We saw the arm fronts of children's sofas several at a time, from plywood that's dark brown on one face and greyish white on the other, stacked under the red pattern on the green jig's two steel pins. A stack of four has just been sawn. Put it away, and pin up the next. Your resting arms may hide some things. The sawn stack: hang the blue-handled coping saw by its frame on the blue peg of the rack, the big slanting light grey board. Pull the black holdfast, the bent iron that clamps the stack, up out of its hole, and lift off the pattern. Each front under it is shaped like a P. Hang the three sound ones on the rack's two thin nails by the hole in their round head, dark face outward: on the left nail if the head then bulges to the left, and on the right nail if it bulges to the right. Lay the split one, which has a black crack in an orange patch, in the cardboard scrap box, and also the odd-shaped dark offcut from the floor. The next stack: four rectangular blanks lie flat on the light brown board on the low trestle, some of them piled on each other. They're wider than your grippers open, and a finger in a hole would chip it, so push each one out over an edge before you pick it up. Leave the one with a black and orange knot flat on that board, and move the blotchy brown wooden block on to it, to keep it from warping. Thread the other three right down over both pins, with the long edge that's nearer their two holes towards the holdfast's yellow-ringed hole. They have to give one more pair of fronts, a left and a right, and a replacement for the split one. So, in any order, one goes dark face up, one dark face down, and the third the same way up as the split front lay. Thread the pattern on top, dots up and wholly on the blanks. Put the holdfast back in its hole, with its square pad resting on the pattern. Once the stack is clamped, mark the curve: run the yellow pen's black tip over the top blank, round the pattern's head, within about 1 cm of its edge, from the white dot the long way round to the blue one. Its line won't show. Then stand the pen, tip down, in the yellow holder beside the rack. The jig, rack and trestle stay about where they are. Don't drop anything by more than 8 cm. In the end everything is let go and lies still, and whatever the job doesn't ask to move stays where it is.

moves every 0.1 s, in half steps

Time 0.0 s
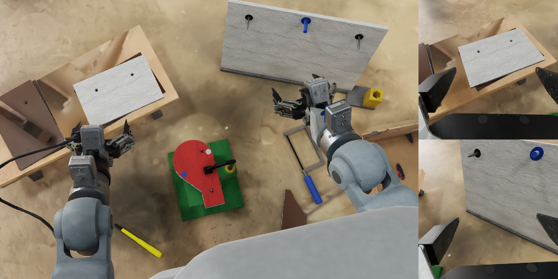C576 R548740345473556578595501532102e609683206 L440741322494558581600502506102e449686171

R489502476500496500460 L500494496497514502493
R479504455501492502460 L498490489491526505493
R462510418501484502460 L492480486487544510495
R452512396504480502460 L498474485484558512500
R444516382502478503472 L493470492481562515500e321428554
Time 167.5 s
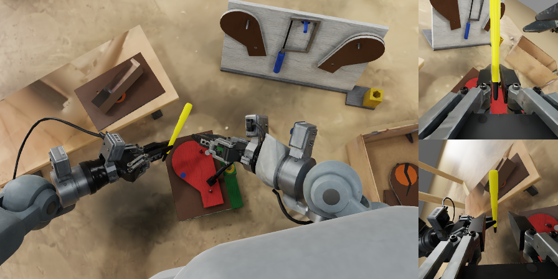C576 R492718306425550543563575522032e616682213 L480731304585532542553452430011e383643218

R451532528
R449536527e474532554
R458528524e486522556
R471524517
R486514508
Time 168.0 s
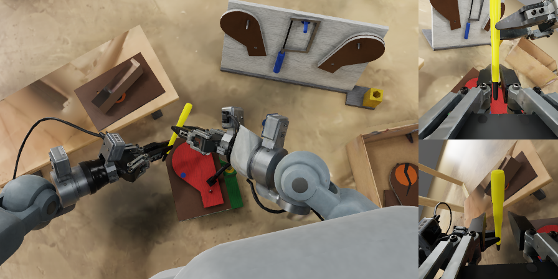C576 R482725312425550543562575522032e609689222 L480731304585532542553452430011e383643218

R495506503
R500502500500500500468
R500502500500500500468
R500500500500500500479
R500500500500500500487
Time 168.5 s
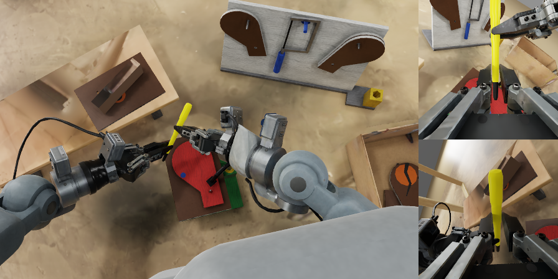C576 R482725312425550543563575522013e609689222 L480731304585532542553452430011e383643218

R500500500500500500487
R500500500500500500487
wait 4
L500500500500500500523
L500500500500500500523
L500500500500500500519
L500500500500500500506
hold
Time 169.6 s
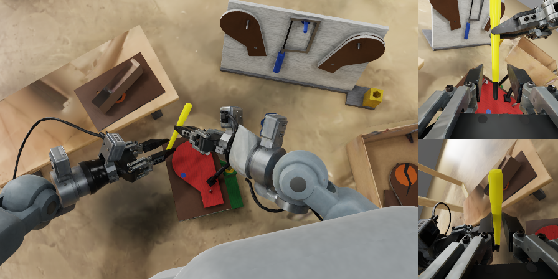C576 R482725312425550543563575522013e609689222 L480731304585532542553452430033e382642217

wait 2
L481492490
L462486482
L437482474502500503500
Re513496515 L426480471505502504500
R502502499485498502490e512498530 L406486473509506511500
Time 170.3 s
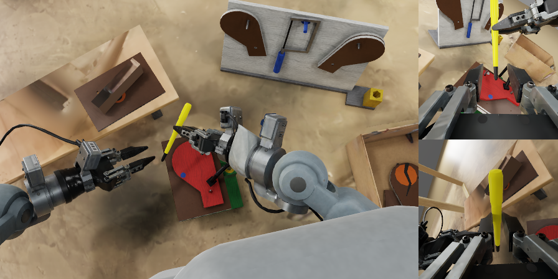C576 R481725311425551542562576520013e609689225 L467727298585533541552455428033e380635212

R509508499471496503490 L392494477513508515500
R516508507464492493490 L382496483518506520500
R523514508457488481490e491512597 L382502483519506521500
R517502518478484466490e495504632 L405500487514506517500
R521508520503478452490 L428500491510504513500
